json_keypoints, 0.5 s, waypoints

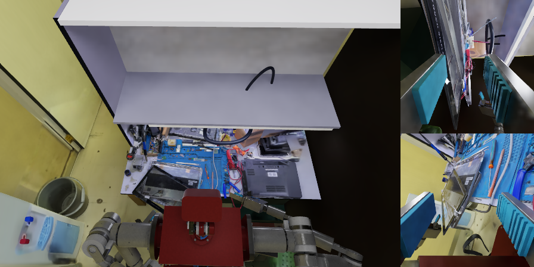R 245 -168 126, 44 84 -31, 29 -46 -84, 59. L 148 270 52, 83 -55 -4, 0 -7 100, 33. Camera -91 -9 1328, 51 3 -86, 3 -100 -1
{"right": {"points": [191.7, -268.9, 163.3, 233.4, -149.8, 158.6, 256.0, -186.4, 92.5]}, "left": {"points": [48.6, 336.2, 56.2, 148.3, 267.7, 78.5, 148.5, 271.5, 25.2]}}

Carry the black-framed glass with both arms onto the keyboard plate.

{"right": {"points": [201.1, -244.4, 165.0, 228.7, -121.3, 169.0, 246.4, -147.6, 98.0]}, "left": {"points": [26.3, 295.3, 25.9, 139.8, 256.3, 52.7, 139.9, 256.6, -1.1]}}
